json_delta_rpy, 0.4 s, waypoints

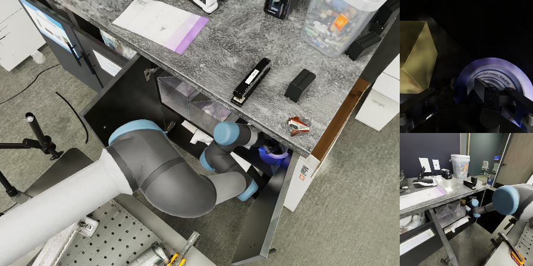R 869 -160 -313, 63 -44 -64, -58 -82 0, 30. Camera 319 -217 713, 35 26 -90, 60 -80 0

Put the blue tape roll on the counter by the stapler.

{"arm": {"position": {"x": -9.5, "y": 7.7, "z": 15.8}, "rotation": {"roll": 0.2, "pitch": 0.1, "yaw": 0.3}, "grip": 0.00}}
